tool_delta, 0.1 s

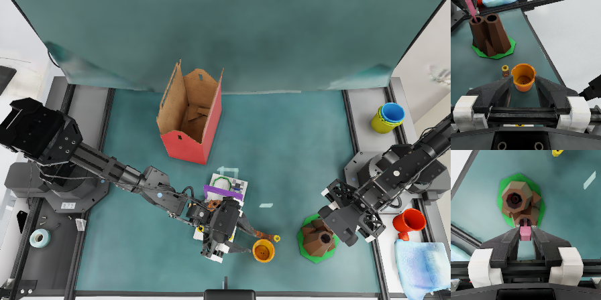R 280 774 158, -18 98 -13, -62 -1 78, 15. L 50 770 107, 79 53 -31, -37 0 -93, 33. Camera 906, -1 91 42, 100 1 0

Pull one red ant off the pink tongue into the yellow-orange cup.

R502499496500497500485 L500500500500500500502
